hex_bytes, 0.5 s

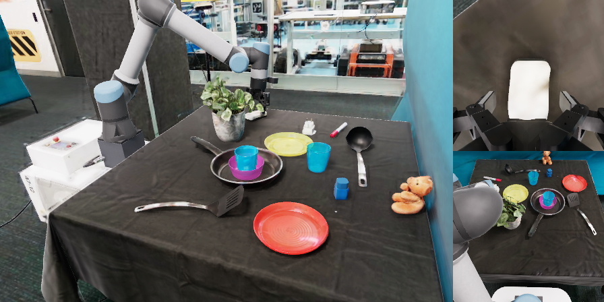R 106 518 1353, -11 99 -8, 58 -1 -81, 85. Camera 552, -3 47 88, 100 7 0

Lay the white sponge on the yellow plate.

7FF7FF8198027FA8047B8
